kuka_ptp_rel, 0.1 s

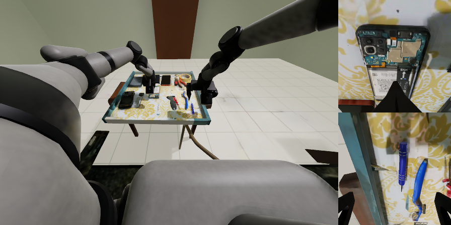R joints -116 30 -110 -85 -8 -41 -41, 456 -91 87, 15 -1 -99, 7 100 0, 89. L joints -72 28 -53 -59 -59 -63 -47, 618 165 42, 28 -1 -96, -2 100 -1, 0. Torso joints 260. Base. Camera 66 58 393, 69 0 -72, 0 -100 0

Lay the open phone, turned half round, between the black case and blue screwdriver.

R: GRIP(89.8)
L: PTP_REL {A1 0.05, A2 -0.86, A3 0.88, A4 1.61, A5 -0.80, A6 -1.46, A7 0.27}
L: GRIP(40.0)
